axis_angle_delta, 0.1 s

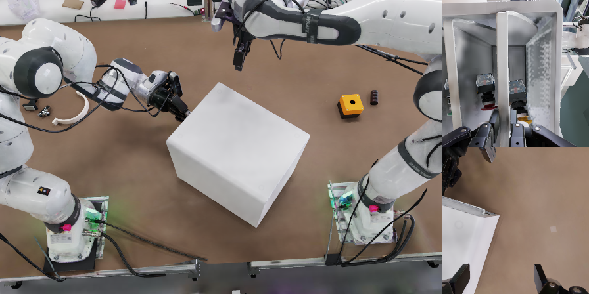R 381 -99 367, -1 6 -100, 93 -38 -3, 79. L 258 75 223, -64 -77 2, 3 0 100, 14. Camera -301 2 1136, 44 -1 -90, -6 -100 -1

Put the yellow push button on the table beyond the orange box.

right position: -1.3 8.6 -0.7; rotation: 0.12 -0.05 0.99 13.0; gripper: 7.3
left position: 3.7 5.3 -0.1; rotation: 0.67 -0.74 0.02 1.4; gripper: 0.0
